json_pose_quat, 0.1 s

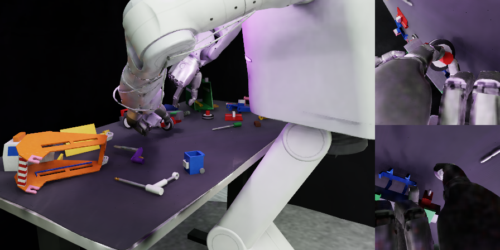R 464 -79 89, 14 -11 -98, -45 -89 4, 37, tips -42 -71 201, -38 -116 199, -18 -75 99, 1 -78 91, 19 -87 80. L 443 65 47, -26 -72 -64, 92 3 -40, 14, tips -40 85 193, -39 106 194, -17 75 101, 3 76 93, 21 82 84. Camera -227 922 338, 54 -80 -26, -83 -56 0
{"right": {"position": [0.464, -0.079, 0.089], "rotation": [0.038, 0.969, -0.230, 0.083], "gripper": 0.037, "thumb": [-0.042, -0.071, 0.201], "index": [-0.038, -0.116, 0.199], "middle": [-0.018, -0.075, 0.099], "ring": [0.001, -0.078, 0.091], "little": [0.019, -0.087, 0.080]}, "left": {"position": [0.443, 0.065, 0.047], "rotation": [0.139, 0.571, 0.704, -0.398], "gripper": 0.014, "thumb": [-0.040, 0.085, 0.193], "index": [-0.039, 0.106, 0.194], "middle": [-0.017, 0.075, 0.101], "ring": [0.003, 0.076, 0.093], "little": [0.021, 0.082, 0.084]}}

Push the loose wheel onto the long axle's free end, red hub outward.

{"right": {"position": [0.463, -0.092, 0.087], "rotation": [0.041, 0.960, -0.260, 0.091], "gripper": 0.040}, "left": {"position": [0.444, 0.065, 0.047], "gripper": 0.000, "thumb": [-0.040, 0.084, 0.194]}}
